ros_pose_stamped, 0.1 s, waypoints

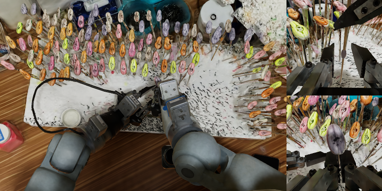R 392 -36 225, 72 17 -67, 23 -97 0, 3. L 384 -34 189, 54 -77 -33, -82 -57 0, 26. Camera 112 26 1210, 25 -2 -97, -8 -100 0
right_pose: {position: {x: 0.3919, y: -0.0359, z: 0.2245}, orientation: {x: -0.909, y: -0.107, z: -0.401, w: 0.047}}
right_gripper: {position: 0.0030}
left_pose: {position: {x: 0.3845, y: -0.0338, z: 0.1888}, orientation: {x: 0.722, y: -0.376, z: 0.515, w: 0.267}}
left_gripper: {position: 0.0258}

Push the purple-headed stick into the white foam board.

right_pose: {position: {x: 0.3919, y: -0.0357, z: 0.2246}, orientation: {x: -0.908, y: -0.102, z: -0.403, w: 0.047}}
right_gripper: {position: 0.0000}
left_pose: {position: {x: 0.3891, y: -0.0430, z: 0.1864}, orientation: {x: 0.722, y: -0.377, z: 0.516, w: 0.268}}
left_gripper: {position: 0.0000}
